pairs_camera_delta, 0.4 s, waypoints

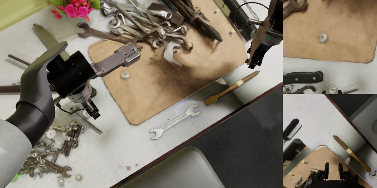R 282 -99 903, 0 25 97, -24 94 -24, 22. L -138 28 912, 0 25 97, 61 77 -20, 29. Camera 941, 0 -25 -97

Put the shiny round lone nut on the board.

R: position x=+0 y=+0 z=+0 rotation rx=+0.0 ry=-0.1 rz=+0.0 grip=+1 | L: position x=-7 y=+7 z=-2 rotation rx=+0.1 ry=+0.1 rz=+0.4 grip=+1
